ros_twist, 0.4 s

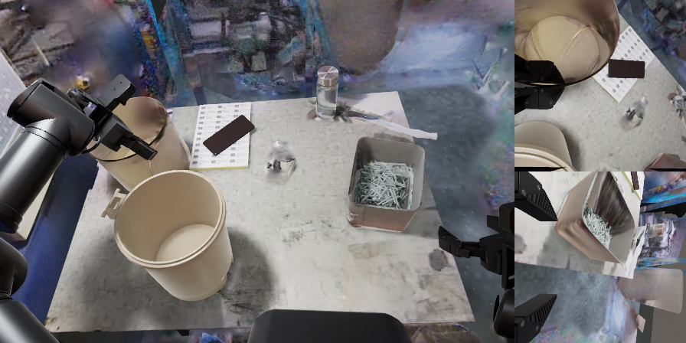R 478 -346 127, 78 20 -59, 26 -97 1, 108. L 606 397 240, 32 -24 -92, -70 -71 -6, 5. Camera 11 14 939, 60 12 -79, 7 -99 -10

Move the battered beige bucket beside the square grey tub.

right_twist: {linear: {x: 0.000, y: 0.000, z: 0.000}, angular: {x: 0.00, y: 0.00, z: 0.00}}
right_gripper: {position: 0.108}
left_twist: {linear: {x: -0.012, y: -0.147, z: 0.015}, angular: {x: -0.06, y: -0.14, z: -0.51}}
left_gripper: {position: 0.000}
